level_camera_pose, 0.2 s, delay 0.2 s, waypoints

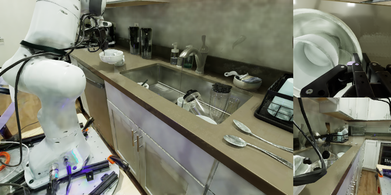R -303 241 1064, 14 98 -11, -69 17 71, 10. Camera 345, 0 50 87, 100 0 0
R424560516514598489431517571010

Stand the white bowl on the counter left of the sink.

R419566519512598487432518571000
